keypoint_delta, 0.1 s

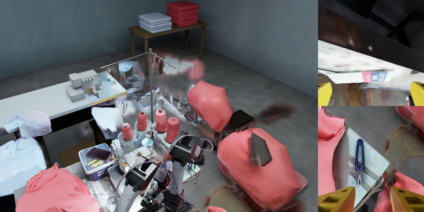R 229 1097 926, 13 84 52, 97 0 -25, 36. L -71 1204 740, -47 87 14, -36 -4 -93, 86. Camera 1226, 0 59 81, 100 0 0

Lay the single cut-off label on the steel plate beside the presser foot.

R500500500496500501504500499 L501519504498500507495498498
